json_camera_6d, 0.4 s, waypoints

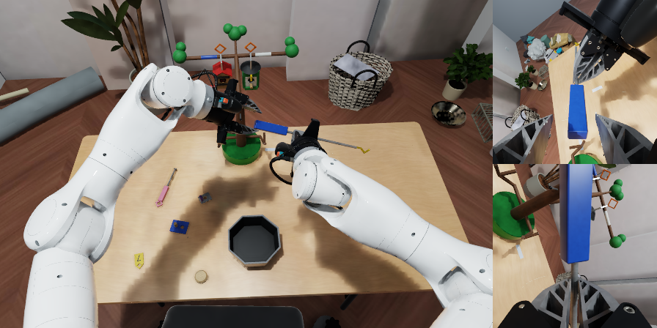R 124 -77 924, -11 -46 88, 28 -87 -41, 3. L 25 -101 883, 76 20 61, -19 98 -8, 40. Camera 974, -1 -57 -82
{"right": {"position": [0.124, -0.077, 0.924], "rotation": [-0.954, -0.200, -0.222, 0.278, -0.866, -0.415], "gripper": 0.003}, "left": {"position": [0.025, -0.101, 0.883], "rotation": [0.618, 0.054, -0.785, -0.186, 0.979, -0.080], "gripper": 0.040}}

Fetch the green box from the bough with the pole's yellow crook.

{"right": {"position": [0.125, -0.078, 0.924], "rotation": [-0.953, -0.207, -0.220, 0.283, -0.866, -0.412], "gripper": 0.000}, "left": {"position": [0.054, -0.093, 0.904], "rotation": [0.614, 0.064, -0.787, -0.192, 0.979, -0.070], "gripper": 0.040}}
